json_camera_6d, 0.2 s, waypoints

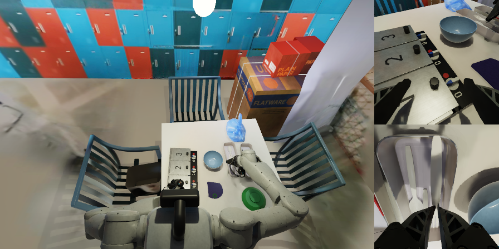R 308 258 1286, -12 24 96, -99 1 -13, 9. L -10 353 1146, 35 -15 92, 89 37 -28, 82. Camera 1219, 2 -62 -78
{"right": {"position": [0.308, 0.258, 1.286], "rotation": [0.040, 0.971, -0.235, -0.992, 0.009, -0.129], "gripper": 0.009}, "left": {"position": [-0.010, 0.353, 1.146], "rotation": [0.296, -0.919, -0.261, 0.888, 0.365, -0.278], "gripper": 0.082}}

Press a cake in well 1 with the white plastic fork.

{"right": {"position": [0.308, 0.258, 1.286], "rotation": [0.040, 0.971, -0.236, -0.991, 0.009, -0.130], "gripper": 0.000}, "left": {"position": [-0.016, 0.366, 1.148], "rotation": [0.311, -0.922, -0.230, 0.893, 0.367, -0.262], "gripper": 0.082}}
